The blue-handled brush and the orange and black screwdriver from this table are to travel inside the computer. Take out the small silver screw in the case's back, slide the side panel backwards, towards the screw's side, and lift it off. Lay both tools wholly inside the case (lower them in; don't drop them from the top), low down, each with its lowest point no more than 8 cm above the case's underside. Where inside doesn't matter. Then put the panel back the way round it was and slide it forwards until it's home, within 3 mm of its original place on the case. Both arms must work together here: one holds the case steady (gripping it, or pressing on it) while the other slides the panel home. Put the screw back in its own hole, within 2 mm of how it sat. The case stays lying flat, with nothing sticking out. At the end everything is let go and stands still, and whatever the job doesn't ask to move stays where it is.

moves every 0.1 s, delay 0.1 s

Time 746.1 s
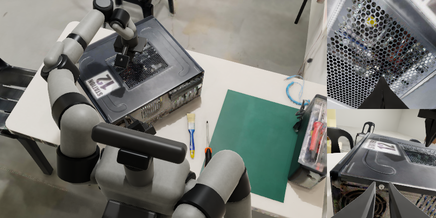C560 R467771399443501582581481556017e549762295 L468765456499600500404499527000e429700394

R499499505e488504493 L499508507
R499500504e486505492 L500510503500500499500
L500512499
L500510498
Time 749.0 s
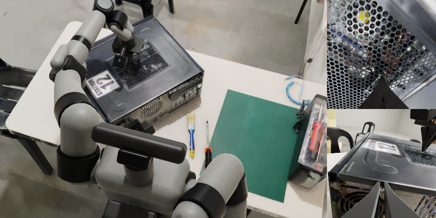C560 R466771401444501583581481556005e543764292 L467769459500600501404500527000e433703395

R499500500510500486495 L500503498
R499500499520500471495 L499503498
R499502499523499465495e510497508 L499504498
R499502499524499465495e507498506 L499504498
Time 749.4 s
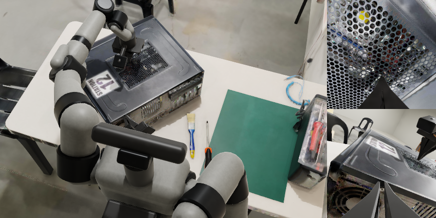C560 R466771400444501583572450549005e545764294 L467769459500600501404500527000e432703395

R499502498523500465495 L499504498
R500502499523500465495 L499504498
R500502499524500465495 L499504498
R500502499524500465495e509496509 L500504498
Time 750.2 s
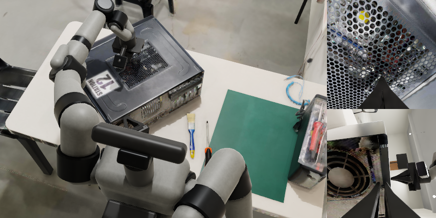C560 R465771400445500583510401507005e550762299 L467769459500600501404500527000e432703395

L499504498
L499504498
L499503498
L500503498
L499503498
L500503498
L499503498
L499503498
L499503498
R501500498499500500509 L499504498
R503500496 L499503498
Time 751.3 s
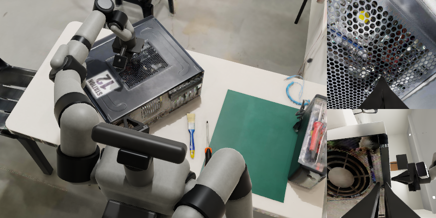C560 R465772400444500583510401507005e551761299 L467769459500600501404500527000e432703395

R506499490 L500503498
R509499486 L499503498
R519500490497503504500 L499503498
R527501495494504509500e509494482 L500503498
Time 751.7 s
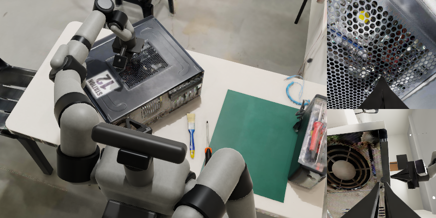C560 R469771397445501583510401508006e554760297 L467769459500600501404500527000e432703395

R543503506488508516500e510493482 L499503498
R552504513483509522500 L499503498
R556506516482510524500 L499503498
R557507516483510523500 L499504498
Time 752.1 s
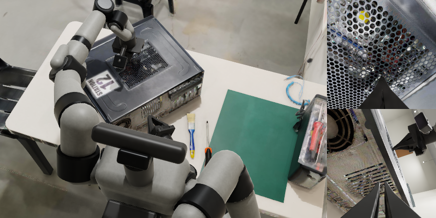C560 R490774403456505590536410523006e559757292 L467769459500600501404500527000e432703395

R556513508483509522500 L499504498
R557518504484508520500e510491483 L499503498
R557523500485508519500e508492483 L500503498
R554526497484508520500 L499503498
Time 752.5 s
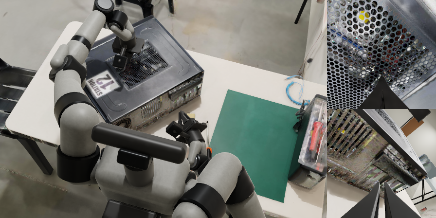C560 R517779409467514593565432533006e566752288 L467769459500600501404500527000e432703395

R553527497484507520500 L500503498
R557528500484507519500 L500503498
R556527500484507519500 L499503498
R556527500484508518500 L499503498
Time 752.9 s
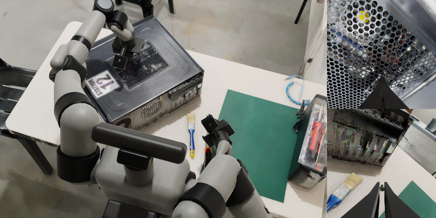C560 R543788410473525593586463535006e571748286 L467769459500600501404500527000e432703395

R555526500485507518500 L499504498
R553526501486507518500 L499503498
R541525502490505513500 L499503498
R525526502493503509500 L499503498
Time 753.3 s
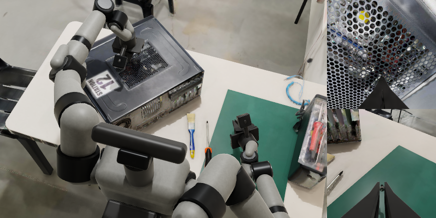C560 R567799411476537589595492529006e574745288 L467769459500600501404500527000e432703395

R507525501496501506500 L499503498
R496523500498500503500 L499503498
R491516499 L499503498
R492510499 L499504498
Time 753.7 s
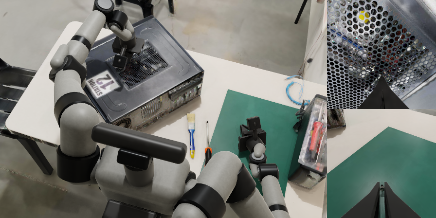C560 R573809411476542588597500526006e573748291 L467769459500600501404500527000e432703395

R493505500 L499503498
R493505500 L499503498
R492504499 L499503498
R492502499 L499503498
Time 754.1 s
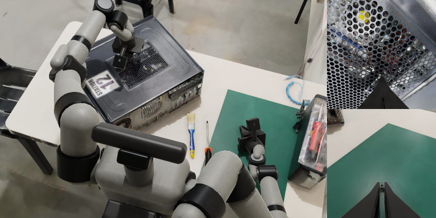C560 R574810411477541588597500526006e572749292 L467769459500600501404500527000e432703395

R492502499 L499503498
R492502499 L499503498
R492502499500498500515 L499503498
R494502498500499500515 L499503498
R496501499500499500509 L499503498
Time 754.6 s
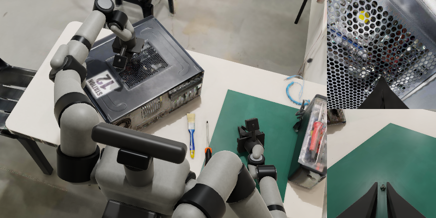C560 R572811411476541588596500527015e572749292 L467769459500600501404500527000e432703395

L499503498
L499503498
L499504498
L499503498
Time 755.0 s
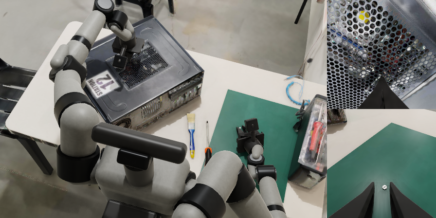C560 R572811411475541588596500527020e572749292 L467769459500600501404500527000e432703395

L499503498
L499503498
L499503498
L499504498
L499504498
L500503498
L500503498
L500503498
L500503498
L500503498
L499503498
L499503498
L499503498
R500497499 L500504498
R501493498 L501504497
R502484496 L501505496
R505480492500501499500 L502505494
R494479494505498492500 L502506493
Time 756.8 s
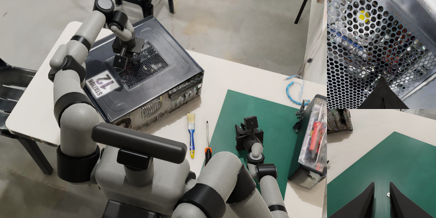C560 R570805411474539588596499529020e573747290 L467769459500600502404499526000e432703395

R482483495509495486500 L503506492
R467485496515492480520 L503506492e499495499
R459485499518490476520 L503507492e499494499
R500500500500500500511 L500500500500500500500
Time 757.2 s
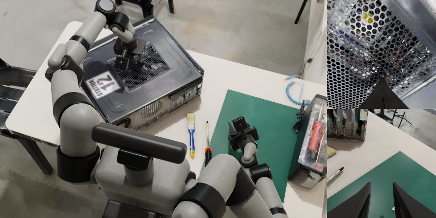C560 R561797410473531591588470536033e574745287 L469770458501600501404500527000e430702394

R500500500500500500500 L500500500500500500500
R500498500504498491500
R493499499503499497500
R502500500
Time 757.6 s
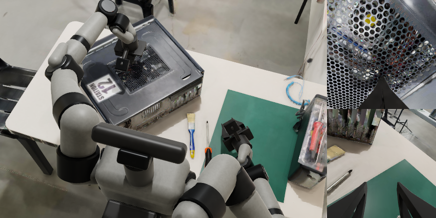C560 R558796409471530591585464539039e573746287 L469771457501600501404501527000e430701394

R503500501
R498498501503500496500
R494495501506498492500 L499501499
R479490501513493485500 L499502498
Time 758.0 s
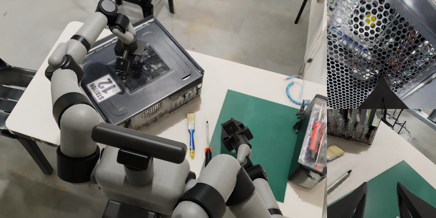C560 R557796410472528592583460538039e573747287 L469771457501600501404501527000e430701394

R469486502519490478500 L499503497
R464484503521489475500 L499504496499501501500
R467483504522489473500 L499505495e502495500
R466479502521490475500 L500504495e501494499
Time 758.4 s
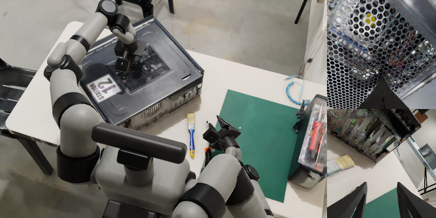C560 R543791409464515592558426535039e569750287 L469771457501600501404500527000e430700394

R466480499518491479500e481515497 L500503494
R464479494515493484500e479514490 L501503493
R465481490512495487500 L502503491
R464483487510495488500 L504503487
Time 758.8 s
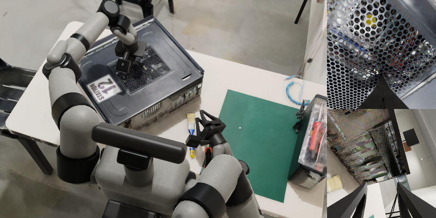C560 R528782409454504589528406518039e563755287 L469771456500600502403500526000e429698394

R467482488511495487500e485507489 L507502484
R467483488511495488500e483508489 L508502483
R468484489510495489500 L509503483
R476487492507496492500 L509503482
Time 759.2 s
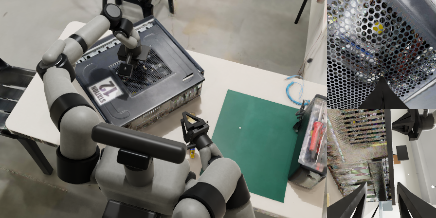C560 R513775403447501585507400505039e559757283 L472770451500600501404500526000e426696392

R485491495505498495500 L510503481
R500500500500500500500 L500500500500500500500
R500500500500500500500 L500500500
L497500506
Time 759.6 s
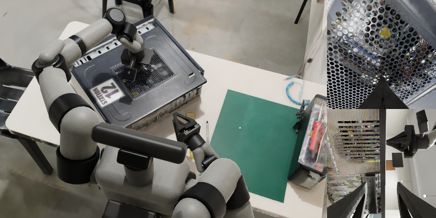C560 R508772401444499583502400501039e557757282 L475770448500600502403500526000e424695391

L495501506
L496501504
L497500502
L498500502
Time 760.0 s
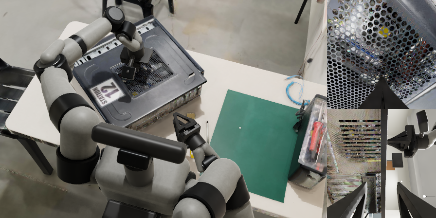C560 R508772401444500583501400500039e557757282 L475770449501600501404501527000e425695392

L500500498
L502500495
L507501488499500501500
L509502482
L510501481
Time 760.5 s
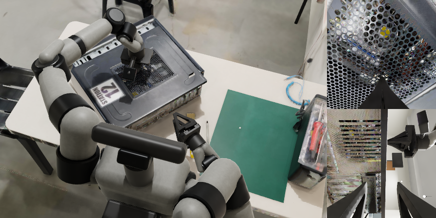C560 R508772401444500583501400500039e557757282 L475770448500600502403499525000e424694391

L508499483
L504497488
L502495492
L501493497
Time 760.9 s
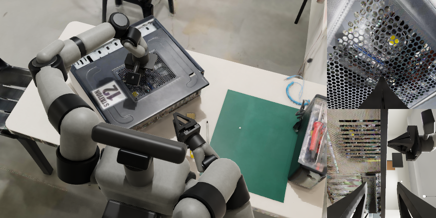C560 R508772401444500583501400500039e557757282 L479771442500600501404500526000e422693390

L500491500
L498480499
L495470498
L487455495504500500500
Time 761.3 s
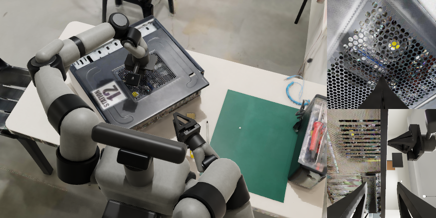C560 R508772401444500583501400500039e557757282 L478768440500600498403500526000e421691389

L478449489505500500500
L469447485506499500500e464467471
L464447484506499499500e463468465
L464448481506499499500
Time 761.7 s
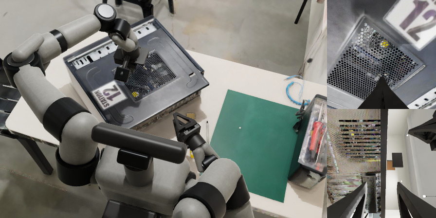C560 R508772401444500583501400500039e557757282 L470751434501600503404500527000e411679380

L464447481506499499500
L469448478505500498500
L470450479505500498500
L478462484504500498500
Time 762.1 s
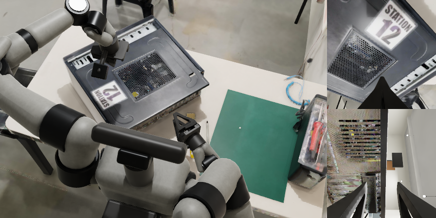C560 R508772401444500583501400500039e557757282 L456732426502599510403499526000e400668366

L486473490504500498500
L496486494
L501493496
L502494498
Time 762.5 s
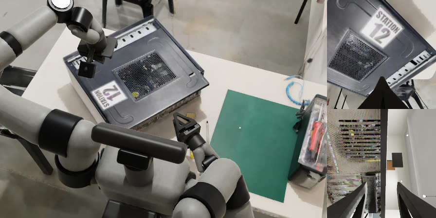C560 R508772401444500583501400500039e557757282 L451725422503599513403499525000e397663357

L502494498
L502494498
L502494498
L502496499
L501498499
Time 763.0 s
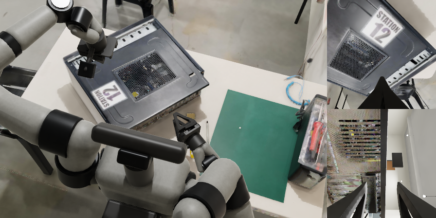C560 R508772401444500583501400500039e557757282 L451724422503599514403499526000e397663357

hold
hold
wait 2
R496500505
R492499511
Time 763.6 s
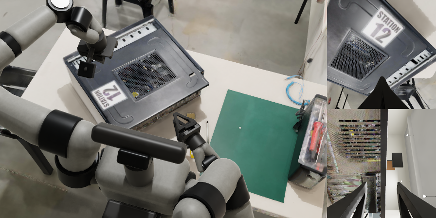C560 R508772401444500583501400500039e557758283 L451724422503599514403500526000e397663357

R486499520
R483498528
R480497531
R481496531
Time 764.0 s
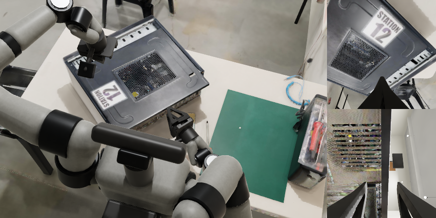C560 R501773409444500583501400501039e553761289 L451724422503599514403500526000e397663357

R485496525
R489497519
R494499511500500500460
R497501504499500500460e493503502
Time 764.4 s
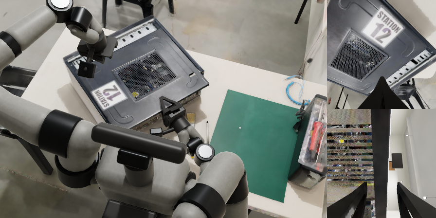C560 R496771418444499583502400500032e548765297 L451724422503599514403500526000e397663357

R499501501499500499476e494502499
R500501501500500499488
R501504500499500499488
R501503500499500498488
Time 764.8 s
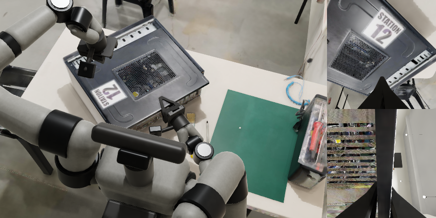C560 R495771419445498583502400499012e547765298 L451724422503599514403500526000e397663357

R500502500
R500503501
R501502501
R501502500
hold
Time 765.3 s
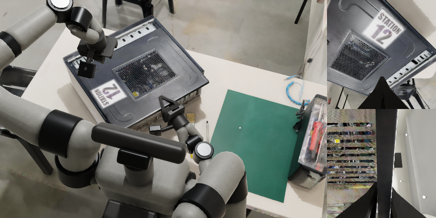C560 R495770419445498583502400499012e546766298 L451724422503599514403500526000e397663357

hold
R501500500501500501490
R501498500
R501493500505500503490
R500488500508500505490
R500484500510500507490
R498478499511500509490
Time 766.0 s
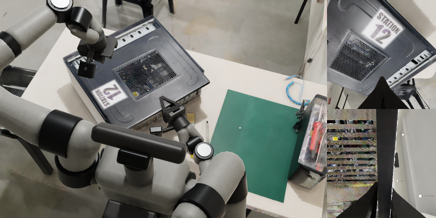C560 R496770419445494583503400495011e546766298 L451724422503599514403500526000e397663357

R501471501511499510490e486505504
R504465503512499511490e486506506
R515463508510501509490
R521465510507501507490
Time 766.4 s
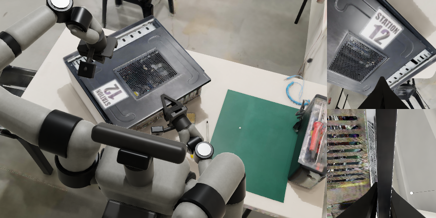C560 R498766419446482582510402485011e542767299 L451724422503599514403500526000e397663357

R532465514506503505490
R538465516506504504490e500501510
R543469517505506504490e498502510
R546471518505508505490
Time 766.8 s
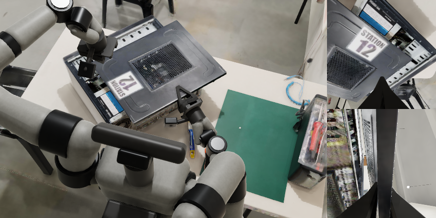C560 R513761425451481585509402483011e544767301 L451724422503599514403500526000e397663357

R546472518505508505490
R548473519505508504490
R547472519505508504490
R548471519505509504490e500500519
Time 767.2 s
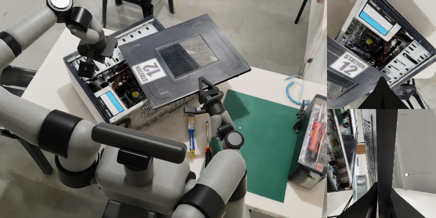C560 R533757432462481591507402483011e547766305 L451724422503599514403500526000e397663357

R548471519505509503490e499499521
R547472519506508504490
R544471519506507503490
R546470520506507503490
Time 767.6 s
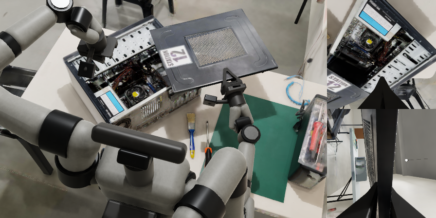C560 R555754440476483596504402483011e548765312 L451724422503599514403500526000e397663357

R546469520506508503490
R546469520506508502490
R546469520506508502490
R548468520507508502490e508486532
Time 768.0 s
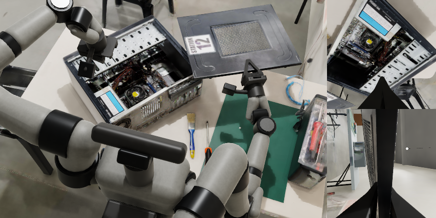C560 R575752447488484598501401484011e553761321 L451724422503599514403500526000e397663357

R547466520508508502490e508483534
R545466521508508501490
R538466520507506501490
R536466517507506500490
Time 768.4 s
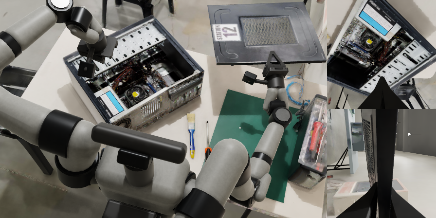C560 R596749454502485599499401485011e558755331 L451724422503599514403500526000e397663357

R525467512508505500490
R515470509508502500490
R503474505507500500490
R499477503506499500490e498497507
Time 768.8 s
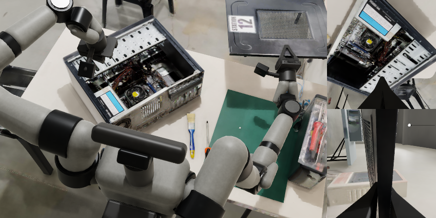C560 R606746458508484598498401484011e561749338 L451724422503599514403500526000e397663357

R496478502507499500490
R497480502507499501490
R494480503507498501490
R495478503507499501490
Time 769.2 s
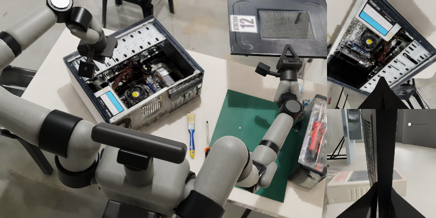C560 R607745458509484598497401484011e560749339 L451724422503599514403500526000e397663357

R496482502505499501490
R496489501503499500490
R499496500
hold
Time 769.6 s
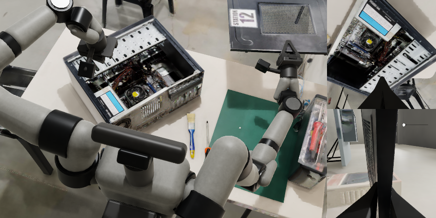C560 R606741458508479597498402479011e560748340 L451724422503599514403500526000e397663357

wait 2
L508504499500499500540
L515508498500499500540
L532518495499498501539
L548526493499498501519
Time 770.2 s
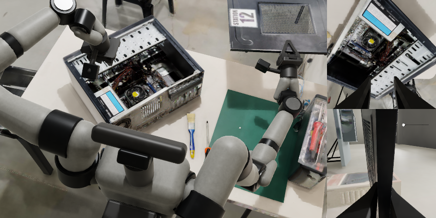C560 R606741458508479597498402479011e560748340 L455725422504599514403500524037e397663358

L558532489499499500506
L558533490499498501500
L556535490499497502500
L558534489500497501500e523532540
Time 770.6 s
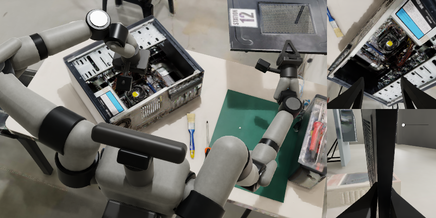C560 R606741458508479597498402479011e560748340 L477736419503599514402501518049e404668369

L559534488500498501500e527537540
L558536487498498500500
L558535488498498501500
L558534490499497501500
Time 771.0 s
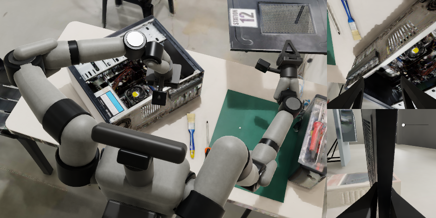C560 R606740458508479597498402479011e560748340 L501749414503599514401501514049e415680383

L555536489500497500500
L551538488499497500500
L532547492499497501500
L518553495500497501500
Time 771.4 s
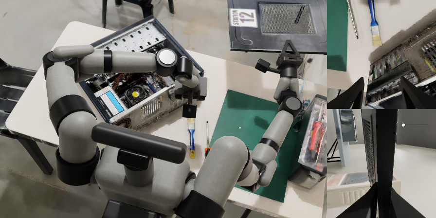C560 R606740458508479597498402479011e560748340 L521764412502599514400501508049e432693392

L507559497499497501500
L503560500499497500500
L503558498499497499500
L503557497499497500500
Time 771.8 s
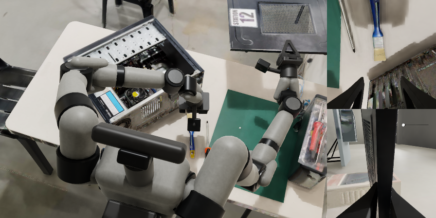C560 R606740458508479597498402479011e560748340 L523786412500599514400499504049e438705393

L503542497
L504528496500499499500e505523496
L504513497e501514497
L504504498
